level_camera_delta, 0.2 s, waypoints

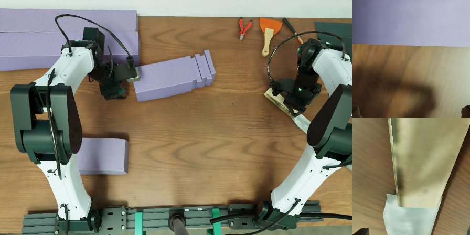R 441 728 284, 30 91 -30, 70 1 72, 55. L -165 747 356, 29 95 7, 27 -1 -96, 61. Camera 785, 3 95 32, 100 -4 0

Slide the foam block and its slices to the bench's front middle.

R494495503504504505501 L500500500500500500501
